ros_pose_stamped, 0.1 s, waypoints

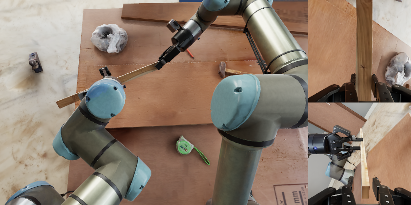R 576 9 249, -66 72 -20, 46 18 -87, 37. L 503 188 253, 47 18 -86, 81 31 50, 29. Camera 272 47 824, 25 -3 -97, -4 -100 2
right_pose: {position: {x: 0.5760, y: 0.0086, z: 0.2490}, orientation: {x: -0.635, y: -0.445, z: 0.081, w: 0.627}}
right_gripper: {position: 0.0366}
left_pose: {position: {x: 0.5026, y: 0.1881, z: 0.2531}, orientation: {x: 0.546, y: 0.796, z: 0.214, w: 0.148}}
left_gripper: {position: 0.0292}

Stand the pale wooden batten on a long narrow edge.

right_pose: {position: {x: 0.5758, y: 0.0089, z: 0.2483}, orientation: {x: -0.635, y: -0.447, z: 0.079, w: 0.625}}
right_gripper: {position: 0.0064}
left_pose: {position: {x: 0.5026, y: 0.1880, z: 0.2531}, orientation: {x: 0.543, y: 0.799, z: 0.212, w: 0.145}}
left_gripper: {position: 0.0000}
